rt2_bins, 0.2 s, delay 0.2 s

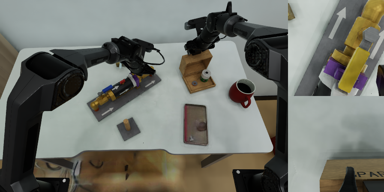R 543 -224 127, 33 9 -94, 26 -97 0, 59. L 440 19 123, 30 -16 -94, -47 -88 0, 0. Camera -10 0 728, 48 2 -87, -3 -100 -3

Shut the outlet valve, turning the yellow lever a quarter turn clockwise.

0 108 119 134 124 139 133 103 136 136 129 128 128 128 255
